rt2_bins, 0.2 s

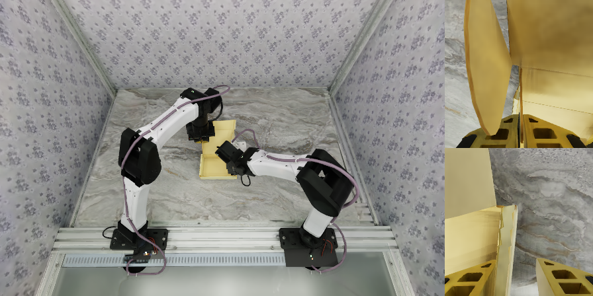R 280 -64 34, 45 -1 -89, 5 -100 3, 26. L 353 84 114, 4 4 -100, 10 -99 -3, 1. Camera -113 -3 855, 50 1 -86, 0 -100 -1

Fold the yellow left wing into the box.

0 135 129 142 127 106 128 151 128 128 128 128 128 128 255
